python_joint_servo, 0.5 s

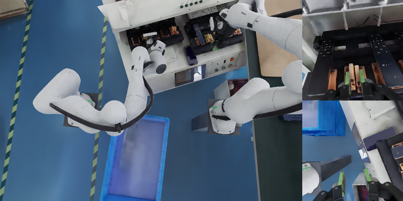R joints 53 -18 -46 -143 9 114 -85, 354 -355 208, -33 29 -90, 95 10 -31, 42. L joints 53 -81 -113 -122 -20 156 -85, 467 65 68, 82 31 -47, 35 -94 0, 21. Camera -217 3 1258, 20 0 -98, 5 -100 1
right.servo_j([0.933, -0.311, -0.795, -2.490, 0.153, 1.985, -1.486])
right.gripper.move(0.042)
left.servo_j([0.933, -1.422, -1.970, -2.133, -0.351, 2.727, -1.483])
left.gripper.move(0.021)

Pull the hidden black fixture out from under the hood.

left.servo_j([0.792, -1.416, -1.962, -2.148, -0.351, 2.611, -1.537])
left.gripper.move(0.000)
